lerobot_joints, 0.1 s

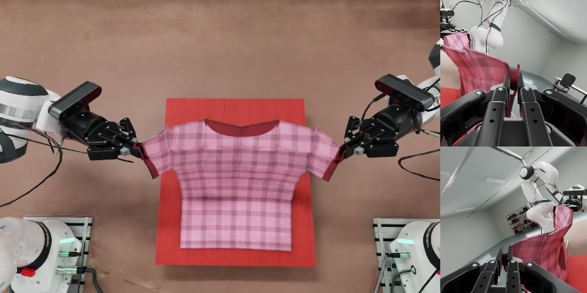R joints 43 -7 -37 -159 69 76 -128, 180 -232 334, -51 85 14, 73 52 -44, 12. L joints -50 -7 43 -161 -75 78 131, 184 214 335, -44 -88 18, -78 48 41, 12. Camera -48 24 1033, 32 2 -95, 0 -100 -2
{"right_j1.pos": 43.4, "right_j2.pos": -7.1, "right_j3.pos": -37.2, "right_j4.pos": -159.0, "right_j5.pos": 68.9, "right_j6.pos": 75.6, "right_j7.pos": -127.7, "right_grip.pos": 13, "left_j1.pos": -50.4, "left_j2.pos": -6.7, "left_j3.pos": 43.1, "left_j4.pos": -161.4, "left_j5.pos": -74.5, "left_j6.pos": 77.8, "left_j7.pos": 130.7, "left_grip.pos": 13}

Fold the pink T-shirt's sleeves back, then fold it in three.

{"right_j1.pos": 40.9, "right_j2.pos": -6.2, "right_j3.pos": -38.0, "right_j4.pos": -163.1, "right_j5.pos": 77.5, "right_j6.pos": 84.5, "right_j7.pos": -114.0, "right_grip.pos": 0, "left_j1.pos": -48.4, "left_j2.pos": -8.4, "left_j3.pos": 43.0, "left_j4.pos": -165.6, "left_j5.pos": -84.2, "left_j6.pos": 90.0, "left_j7.pos": 118.0, "left_grip.pos": 1}
